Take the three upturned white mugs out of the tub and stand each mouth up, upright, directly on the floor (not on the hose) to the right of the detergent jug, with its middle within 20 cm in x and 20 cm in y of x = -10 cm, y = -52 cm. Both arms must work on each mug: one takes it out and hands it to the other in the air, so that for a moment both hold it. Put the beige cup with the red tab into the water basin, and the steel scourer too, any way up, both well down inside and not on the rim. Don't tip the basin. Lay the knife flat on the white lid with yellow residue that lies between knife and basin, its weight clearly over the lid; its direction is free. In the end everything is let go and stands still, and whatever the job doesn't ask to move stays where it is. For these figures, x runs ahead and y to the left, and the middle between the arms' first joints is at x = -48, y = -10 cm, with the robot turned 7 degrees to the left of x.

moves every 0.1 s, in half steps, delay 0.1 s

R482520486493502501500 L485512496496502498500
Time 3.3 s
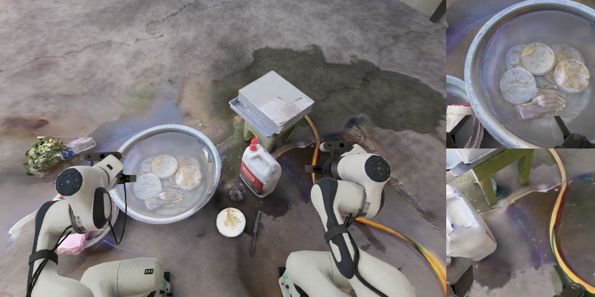C558 R593724370497588548600502503088e582677219 L400726359497589546600500506088e425679210

R464540473484506502500 L469522491492502499500
R446556459478508501500 L455532487488504497500
R449546467481508503500 L457528488489504500500
R443546465481508505485 L451530488488504502500
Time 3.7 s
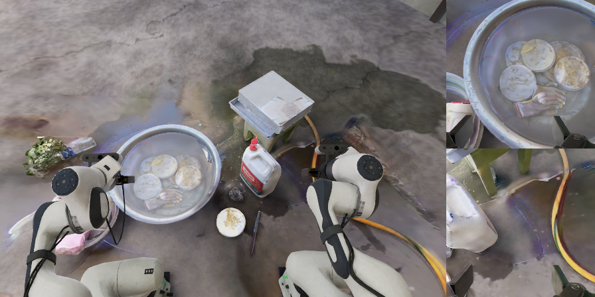C558 R590730367499591541600501501088e582677219 L397729358500590544600497506088e424678211

R440548461480508507485 L447530486488504503500
R432556456475510507486 L440532483486504503500
R443542467482508505500 L450524485488504502500
R441546466481508505492 L448524484488504502500
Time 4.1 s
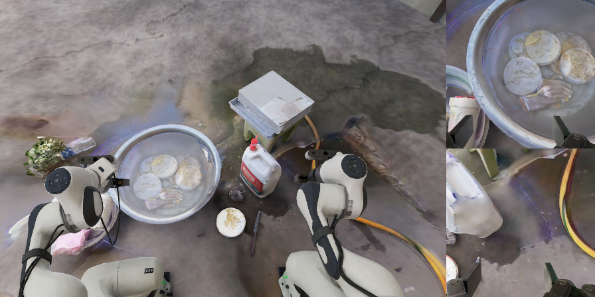C558 R582738361499595531600502497073e581677219 L391735356502592539600496505088e424675214

R440550463478508506492 L445524485486504503500
R432558456475510507493 L440528483486506503500
R444546467481508505500 L447520486486504503500
R443548467479508504493 L445522485486504503500
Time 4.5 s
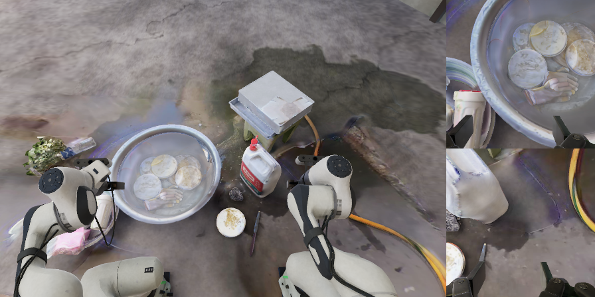C558 R575746355499598521600502493065e582675220 L385739354503594535600495504088e423672217

R440550463476510505492 L444522484486506503500
R432558456473512506493 L437526484484506502500
R443546465478510506500 L447520486487506501500
R441548464479508504493 L445522485486504503500
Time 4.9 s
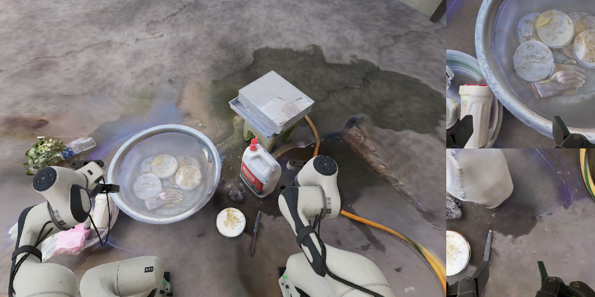C558 R568754350499599511599502489057e583673223 L379743353505595530600494503088e422668221

R439550461476510505493 L444524484486506503500
R433558454473510506493 L438528482484506502500
R444546463479508504500 L446520483487506501500
R445548461479508504492 L444522484486504503500
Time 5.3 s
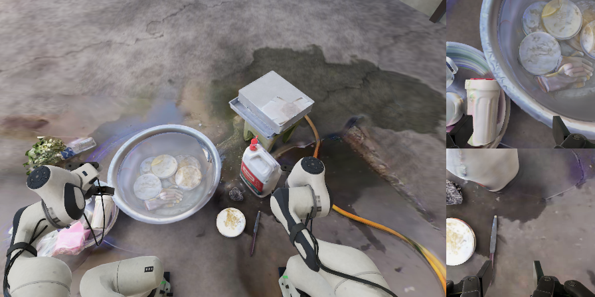C558 R561761345498600501599502485050e583669228 L374748351506596526600493502088e420665225

R439550461477510503492 L442524484484506502500
R432558456474512504493 L436528481484506502500
R443546465479508504500 L446522483486506503500
R443550465479508504492e490466553 L446524483486506503500
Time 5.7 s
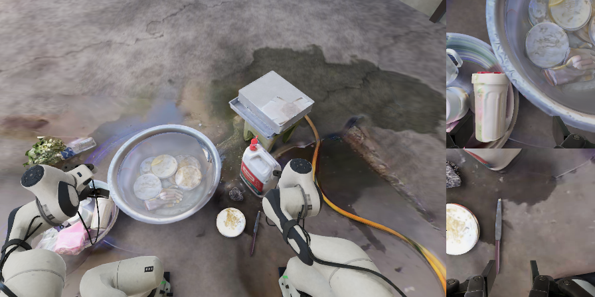C558 R555767340497600492598502482042e584665233 L369751350507597521600492501088e418662230

R439552465481510505492e488464558 L444524483486506503500
R431560462479512504493 L441528481484506502500
R445548472484508502500 L448522484487506501500
R444552469486508503500 L451526488487506501500
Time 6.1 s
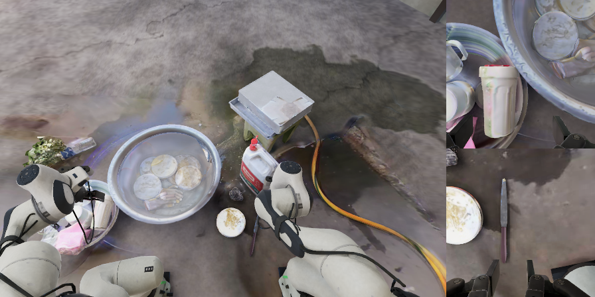C558 R547776334495598481598500478034e582660241 L362756347509598516600491500088e416658236

R438554467486508503500 L455530489488506502500
R435556463488508503500 L456534490488506502500
R444548467488506502500 L462528492490506502500
R458550476493506501500 L467528497492506503500
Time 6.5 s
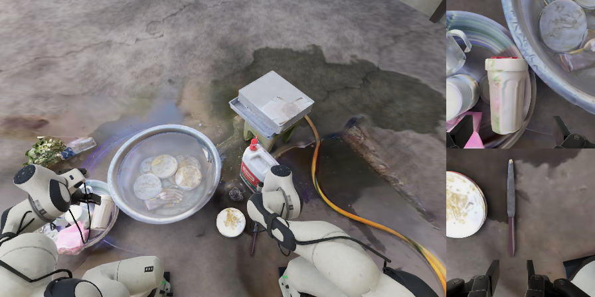C558 R539783329494597475597500477034e581656249 L358761345510599511599490500088e414656242

R468548484495506502500 L473524502494506504500
R474544489 L477522503496504505500
R479540489e485490535 L479518504496504505500
R482534490 L481516503498504504500
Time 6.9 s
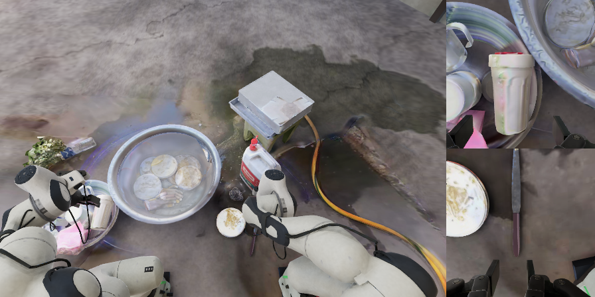C558 R536789327494596473597499476034e580653256 L356765345510599508599490500088e412654246

R483530493 L482512501498506504500
R489526495 L484510502498506504500
R488524497 L486510503498506504500
R491524496 L486510503498506504500
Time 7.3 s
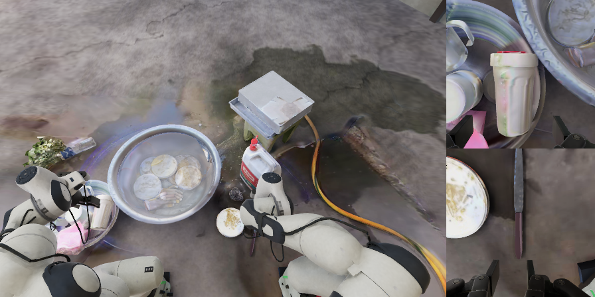C558 R535793326494596473597499476034e578652259 L355767345510599508599490500088e412654248

R491522496 L486510503498506504500
R491516496 L487508501
R493510497 L488504502
R492506499 L488502502
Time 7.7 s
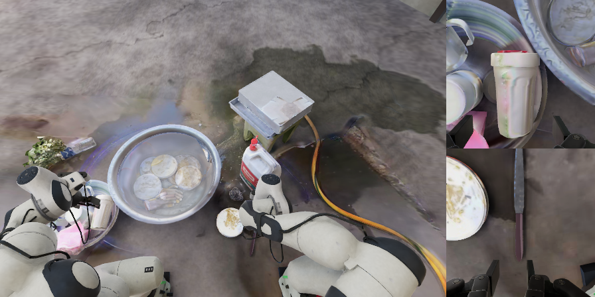C558 R535795326494596472597499475034e577652262 L355768345510599507599490499088e411653249

R492504499 L490500502
R492504499 L490500502
R492504499 L490500502
R492504499 L490500502
R494504499 L490500502
R496504500 L490500502
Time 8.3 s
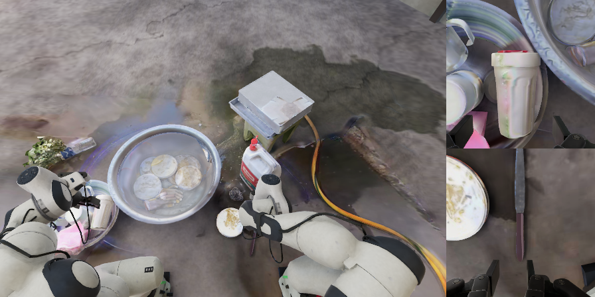C558 R534795326493596472597499475034e577652262 L354769345510599507600490498088e411653249

R498504499 L493498501
L495498502
L496498500
L496498500
L496498500
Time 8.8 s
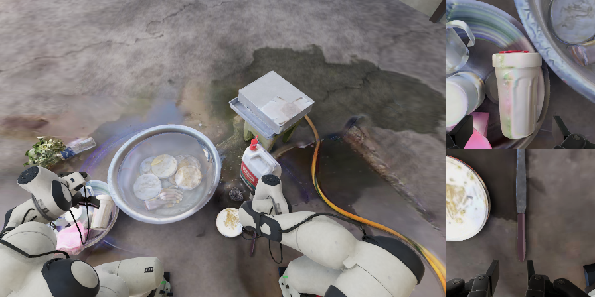C558 R534795326493596473597500474034e577652262 L354769345509599507600491497088e411653249

L496498500
L496498500
L496498500
hold
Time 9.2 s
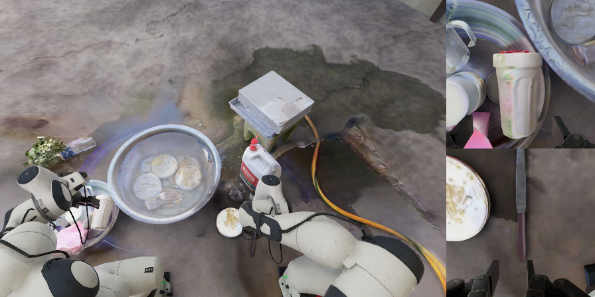C558 R534796326493596473597500474034e577652262 L353769345509599507600491497088e411653249

hold
hold
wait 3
R506526502 L506528502
R510552507 L509558504
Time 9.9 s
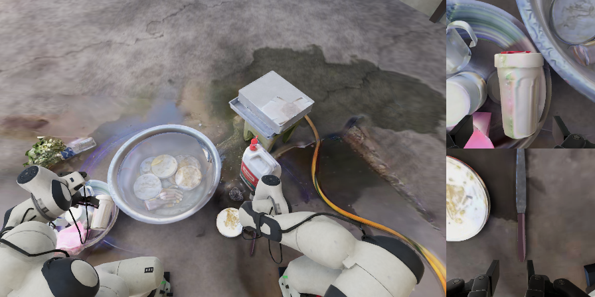C558 R534796326493596473597500474034e577651263 L353769345509599507600492497088e410653250

R513564506 L511572505
R514576504498502499500 L515592504
R511576505 L517596505
R509562504 L517578505
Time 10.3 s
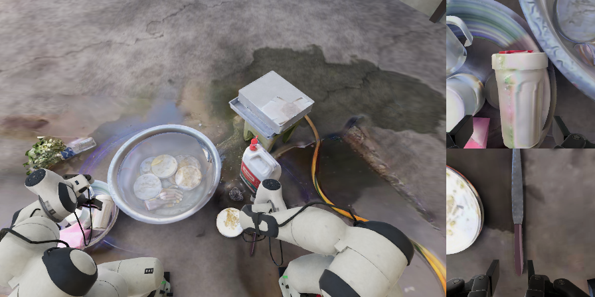C558 R536805327493597476596500473034e574650274 L353779346507600506600493496088e408652257

R506556502 L517570505
R502548505 L518560508504496495500
R499540506 L518554508505494493500
R497528507 L517540505505494493500
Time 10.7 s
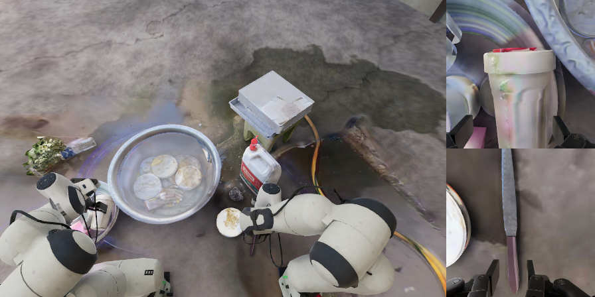C558 R537813327494597475596499473034e572650285 L354788346506600505600494495088e406651265

R494522508 L515536504504494495500
R492518509 L515532504504496495500
R493516510 L517530505504496495500
R493514510 L518530503504496495500
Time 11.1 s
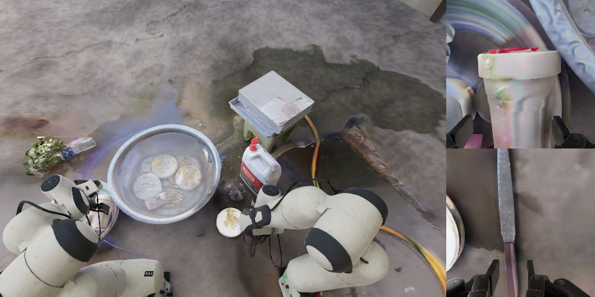C558 R538817327494597475596499473034e570651292 L354793347507600504600493495088e405651271

R494514508 L514530502504494495500
R494514508 L514530502504494495500
R494514508 L513528501504494495500
R494512508 L511524500506494496500
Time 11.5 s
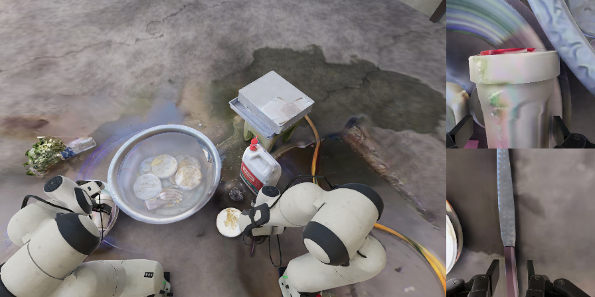C558 R537819327494597475596499473034e570652296 L355796347507600504600493495088e405651274

R496508509 L510518498506494496500
R496504509 L508512497505494498500
R496502509 L508510497505494498500
R498500510 L508508497506494496500
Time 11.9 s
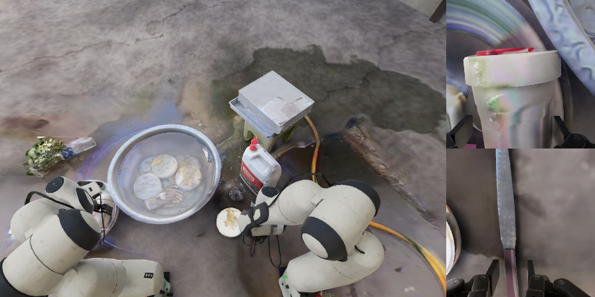C558 R537820326493596474596499472034e569653298 L356797348507600505600493495088e405651276

R498500510 L508508497504494495500
R498500510 L508508497504494495500
R498500510 L508508497503494497500
R498500510 L508508497503494497500
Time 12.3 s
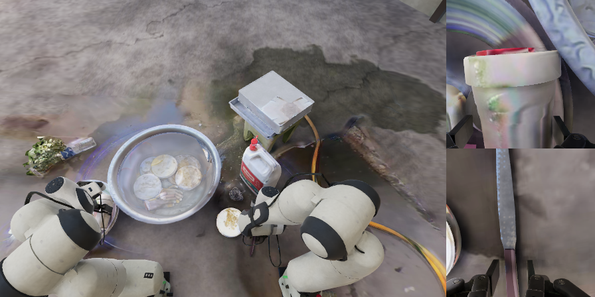C558 R537820327493596474596499472034e569653298 L355797348508600505600493495088e405651276

R498500510 L508506497503494497500
R497500507 L508508497503494497500
R498500504 L508508497503494497500
L508506497503494497500
L508506497503494497500
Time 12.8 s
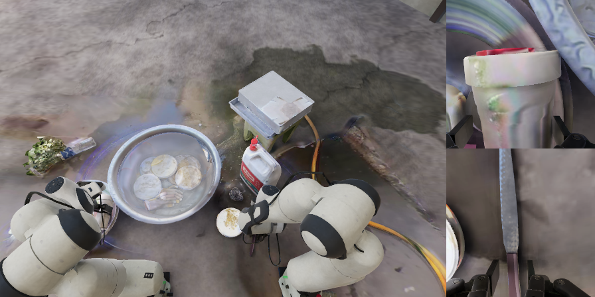C558 R537820328492596474596500472034e570653299 L355797348508600505600493495088e405651276

L508508497503494497500
L508506497503494497500
L508506497503494497500
L508508497503494497500
L508506497503494497500
R501498498498500499466 L508506497503494497460
R501498498498500499466 L508506497503494497460
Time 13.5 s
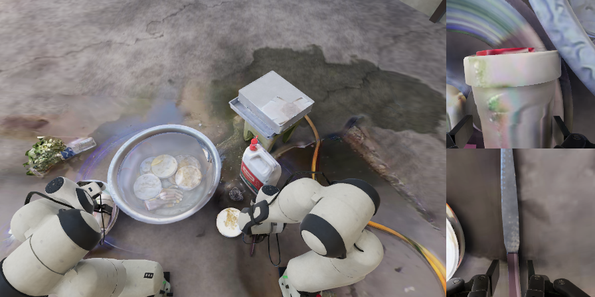C558 R537820328492596474596500473033e570653299 L356797348508600505600493495087e405651276

R501498498498500499467 L508506497503494497460
R500498500498500499482 L508506497503494497460
R500498500498500499487 L509506499503494497460
R500498500500502500487 L507504499503496497460
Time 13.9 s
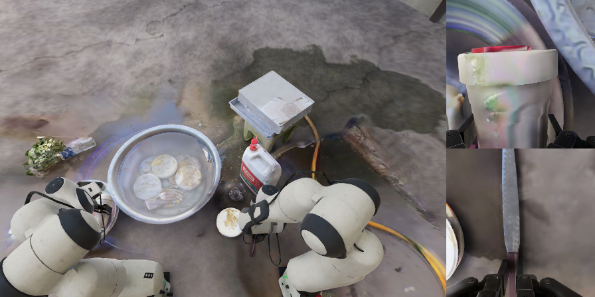C558 R537820328493596474596500474013e570653299 L356798348508600505600492497077e405651276

R498498499500502500487 L507504499
L508504497
L508504497
L508504497
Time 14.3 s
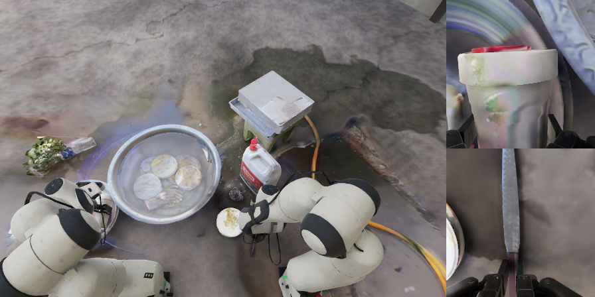C558 R537820328493596474596500474013e570653299 L356798348508599506600492498077e405651276

L508504497
R498476499 L501464494
R497454501 L496422489
R497432503500504500490 L497378492
R499414508503506499490 L503338499
R504428511507506499490 L503358503506498501490
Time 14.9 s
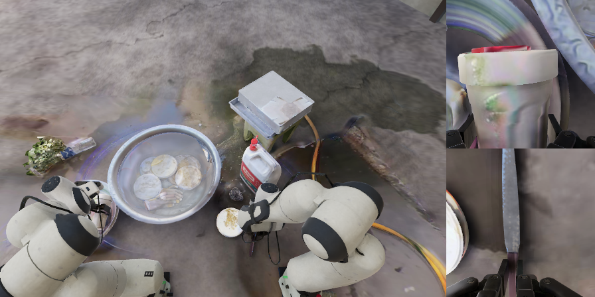C558 R535815327492595470597500474013e571652294 L355790347510599504599490497077e406651269

R499440513508510497490 L516372509507498503490
R494456513508512497490 L528392512505498504490
R491468507505514498490 L534406512500498504490
R484472506503516499490 L545426526499498508490
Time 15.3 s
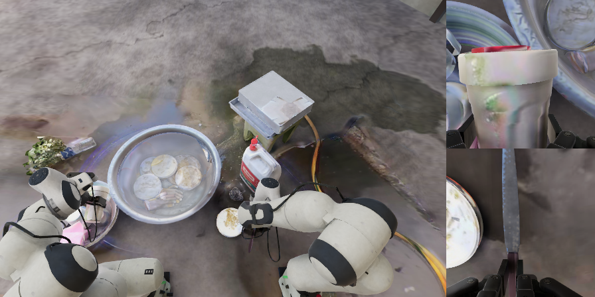C558 R534809329492596472596500472013e572650285 L358776350511599508599489496077e409652256

R476470509503518499490 L552442535498498510490
R472468510503516499490 L557458540498498510490
R466470514504518502490 L564470543499500508490
R462474517504520502490 L569478547501500507490
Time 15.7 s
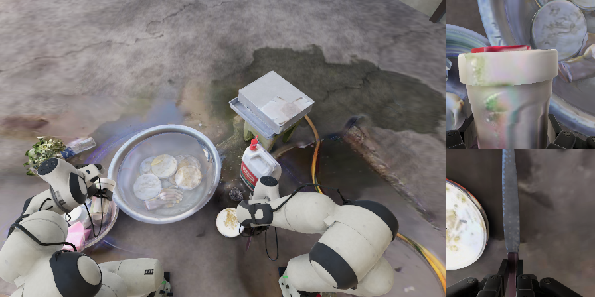C558 R532807331491596473594499465013e572650283 L367770357509599508600492495077e410652254

R461478516504522502490 L570484550502498505490
R458482517502524501490 L572490555504496506490
R456484516502524501490 L575496558505496504490
R454488517502524501490 L576502561503496503490
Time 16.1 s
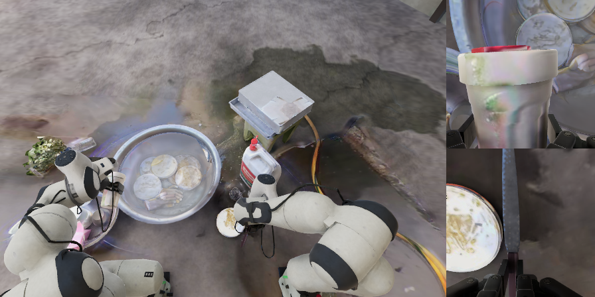C558 R528805333489596474591499458013e572650283 L377769364506599510600494493077e410652256

R452490516501524503490 L575508563502496505490
R449494517501524503490 L575510565
R448498519501524503490 L576512567500496504490
R459502515501518503490 L552506551
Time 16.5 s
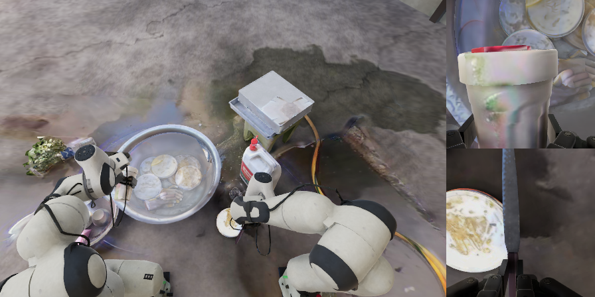C558 R522803336487596476586499449013e571650284 L390771373505599512600496493077e411651261

R458502517499520502490 L551504554501496503490
R455502518499520502490 L553502560501496503490
R452502521501524503490 L562502568503496503490
R449506522501524503490 L571512572
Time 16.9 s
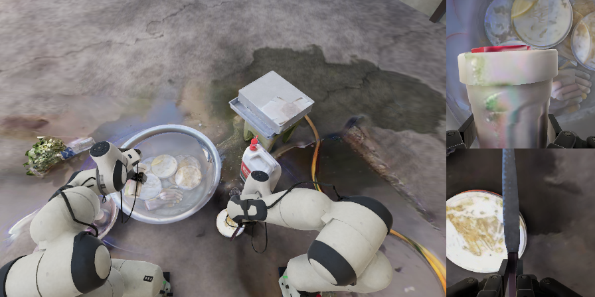C558 R518803338485596477582499443013e571651286 L398774380504599513600497492077e412650268

R452510521501524503490 L572522575500498504490
R455510518501520503490 L563526566
R455512520499520502490 L554542562
R453512519499522502490 L549554558501496503490
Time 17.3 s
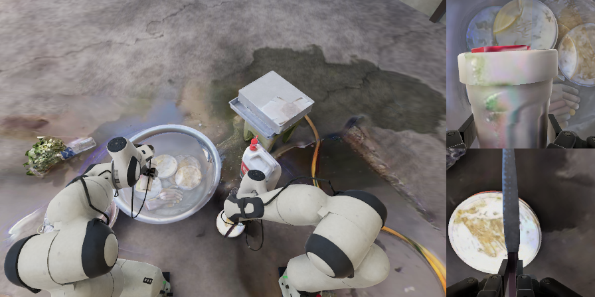C558 R514804340484596479578499437013e570651290 L407777387503599514600499491077e414650277

R457512519501520503490 L540552550
R466524514501516503490 L533564540
R475536509502512501490 L529572534
R481542505500508500490 L523574532
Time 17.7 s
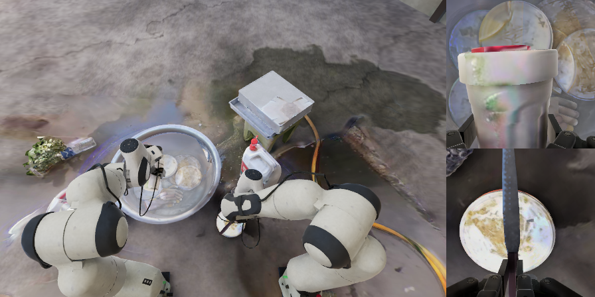C558 R510805343481596480573500432013e569652295 L413787392502599514600500490077e417651288

R483536504500506500490 L519554526
R483532504 L518546525
R485528504 L516538524
R487524505 L516532524
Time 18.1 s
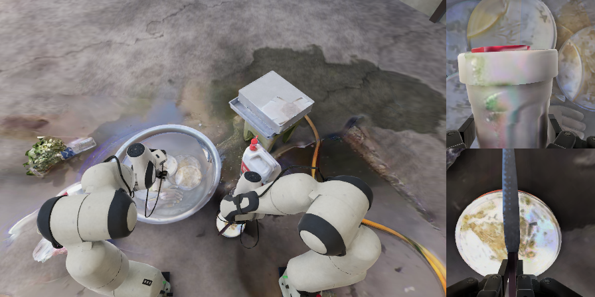C558 R508810343480596479572499430013e568654302 L414798393501599514600500492077e419654298

R489522506503504499490 L515528522
R491520507 L514524519
R491518505 L512518518
R493516506 L512514518
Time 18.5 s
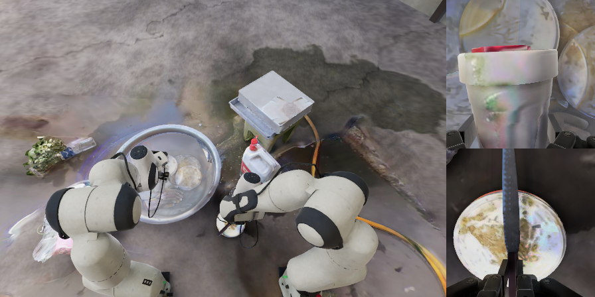C558 R508813343480596479571500430013e567655305 L415803394501599514600500493077e420656304

R493514506 L512512518
R493514506 L512510518
R493514506 L513512516
R495512507 L511506516
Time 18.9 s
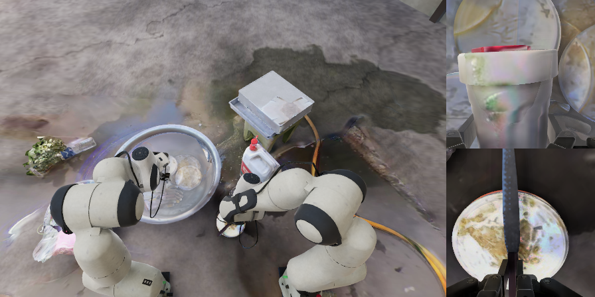C558 R507814343480596479571500430013e567656307 L415806395501599514600500493077e421657306

R496510505 L511502516
R496508505 L509498515
R496506505 L510496513
R498506506 L510494513
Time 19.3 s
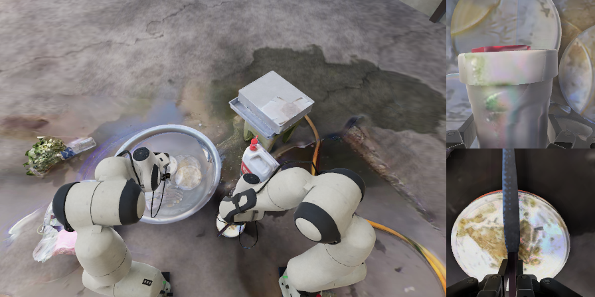C558 R507815343480596479571500430013e567656308 L416807395501599514600500493077e421657308

R498506506 L510494513
R497506503 L510494513
R497506503 L510494513
R497504503 L510494513
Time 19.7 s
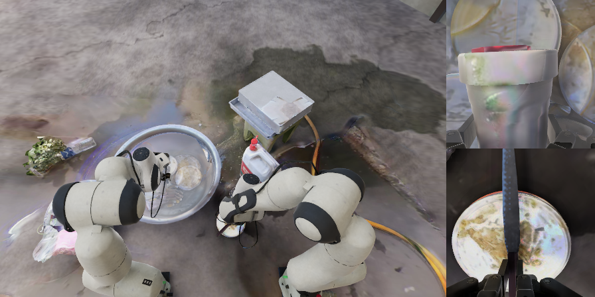C558 R507815343480596480571500429013e567656308 L416807395501599514600500493077e421657308

R497504503 L509496510
R498504504 L504498506
R498504504
R498504504
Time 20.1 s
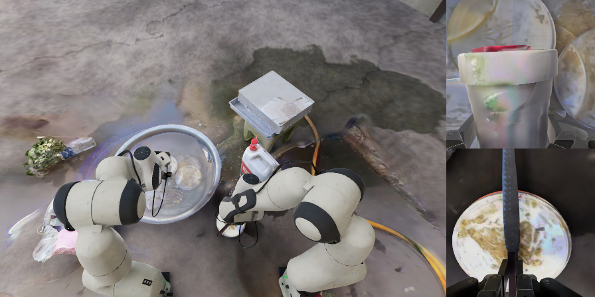C558 R507815343480596480571500429013e567656309 L417807397501599515600500492077e422658308

R497504503
R497504501
R497504501
hold
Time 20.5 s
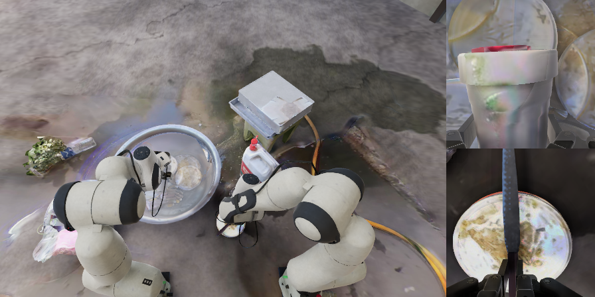C558 R507815343480596480571500429013e567656309 L417807397501599515600500492077e421658308

hold
hold
hold
hold
